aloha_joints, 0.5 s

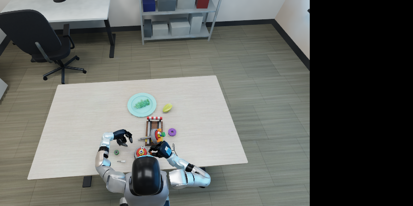R joints -7 -60 39 -34 -29 -6 -39, 191 -23 174, -17 88 -43, 45 46 77, 25, tips -54 66 112, -51 98 120, -62 49 36. L joints -48 40 -32 45 -32 -7 -62, 265 117 151, -76 -63 -15, 64 -75 -17, 28, tips 2 64 124, 2 101 130, 42 42 54. Camera -154 -32 1215, 56 -3 -83, -7 -100 -1
[-0.836, 0.706, -0.551, 0.783, -0.551, -0.125, -1.085, 0.29, 0.002, 0.064, 0.124, 0.002, 0.101, 0.130, 0.042, 0.042, 0.054, -0.119, -1.040, 0.675, -0.587, -0.508, -0.109, -0.679, 0.25, -0.054, 0.066, 0.112, -0.051, 0.098, 0.120, -0.062, 0.049, 0.036]

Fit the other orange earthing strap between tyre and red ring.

[-0.900, 0.482, -0.583, 0.882, -0.629, 0.034, -1.151, 0.25, 0.002, 0.063, 0.124, 0.002, 0.101, 0.130, 0.042, 0.042, 0.054, -0.260, -0.826, 0.770, -0.288, -0.451, -0.413, -0.835, 0.11, -0.054, 0.066, 0.112, -0.051, 0.098, 0.120, -0.062, 0.049, 0.036]
